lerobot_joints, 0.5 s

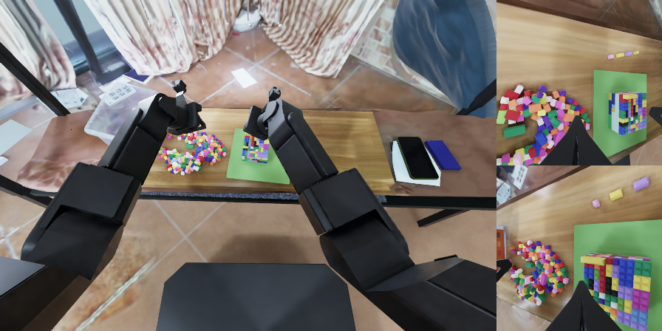R joints -27 -6 24 -68 -36 -28 60, 633 19 90, 38 43 -82, -8 -87 -49, 0. L joints 28 -16 -19 66 51 4 -63, 654 166 90, 38 -47 -80, -8 -88 47, 0. Torso joints 172. Base. Camera 217 25 612, 50 0 -87, 1 -100 0
{"right_j1.pos": -27.0, "right_j2.pos": -6.1, "right_j3.pos": 23.5, "right_j4.pos": -68.1, "right_j5.pos": -36.2, "right_j6.pos": -27.8, "right_j7.pos": 59.7, "right_grip.pos": 0, "left_j1.pos": 28.1, "left_j2.pos": -15.8, "left_j3.pos": -18.9, "left_j4.pos": 66.3, "left_j5.pos": 50.6, "left_j6.pos": 4.0, "left_j7.pos": -62.6, "left_grip.pos": 0, "t1.pos": 171.9, "forward.pos": 0.0, "left.pos": 0.0, "turn_left.pos": 0.0}

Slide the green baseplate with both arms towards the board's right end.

{"right_j1.pos": -27.0, "right_j2.pos": -6.1, "right_j3.pos": 23.5, "right_j4.pos": -68.1, "right_j5.pos": -36.2, "right_j6.pos": -27.8, "right_j7.pos": 59.7, "right_grip.pos": 0, "left_j1.pos": 28.0, "left_j2.pos": -15.8, "left_j3.pos": -18.9, "left_j4.pos": 66.3, "left_j5.pos": 50.6, "left_j6.pos": 4.0, "left_j7.pos": -62.6, "left_grip.pos": 0, "t1.pos": 171.9, "forward.pos": -7.2, "left.pos": -23.9, "turn_left.pos": 0.0}
